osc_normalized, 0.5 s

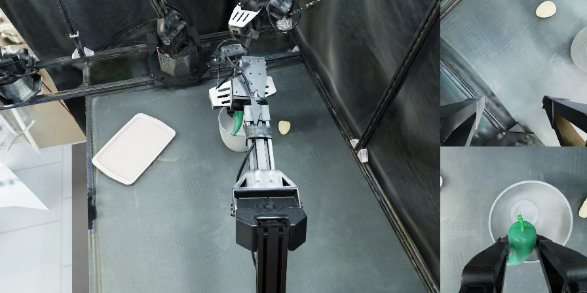R 105 111 160, -2 34 -94, 100 4 -1, 24. L 190 307 202, 15 -11 -98, -65 -76 -1, 63. Camera -68 -449 847, 12 55 -82, 97 -23 -1

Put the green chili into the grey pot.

[0.031, 0.053, -0.003, 0.011, 0.009, -0.014, 1.00, -0.001, 0.000, 0.002, 0.000, 0.000, 0.000, -1.00]
